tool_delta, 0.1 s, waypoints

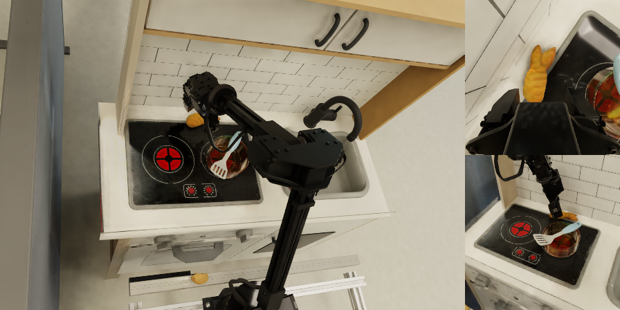R 163 653 428, 23 95 21, 69 -1 -72, 55. Camera 765, 30 84 45, 94 -34 0

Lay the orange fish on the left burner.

R495494503501499498501
